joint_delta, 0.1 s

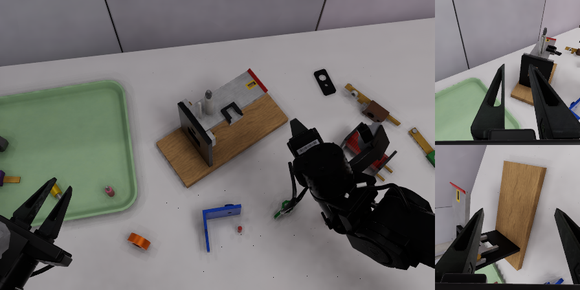R joints 41 99 -57 -4 -29 86, 359 -130 129, 81 5 -58, -51 -43 -75, 67. L joints -2 65 -27 -40 -33 -1, 283 229 257, 82 -58 0, -58 -82 0, 22. Camera 71 47 912, 36 -5 -93, -14 -99 0

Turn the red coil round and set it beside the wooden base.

R473487490550526591501 L500500500500500500501
